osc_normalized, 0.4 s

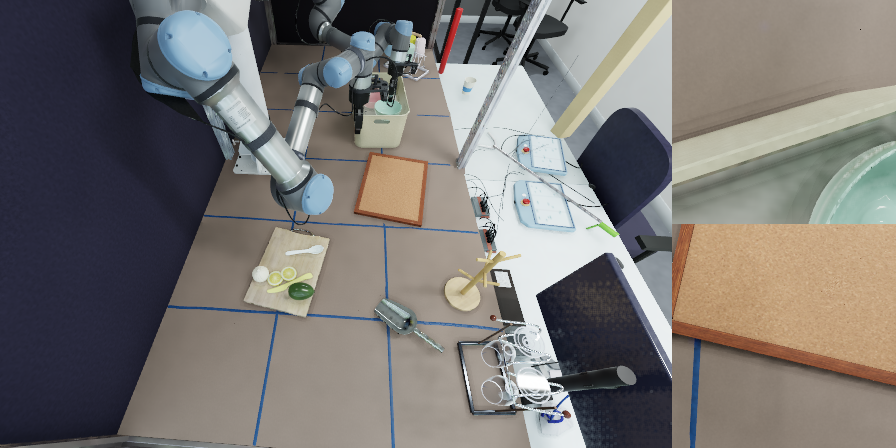R 453 -147 315, 0 -1 -100, 5 -100 1, 74. L 623 255 182, -5 -26 -97, -21 -94 26, 6. Camera 425 -1094 1037, -3 56 -83, 100 6 0

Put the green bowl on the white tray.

[0.000, 0.000, 0.000, 0.000, 0.000, 0.000, -0.69, 0.005, 0.002, -0.028, 0.000, 0.000, 0.000, 1.00]
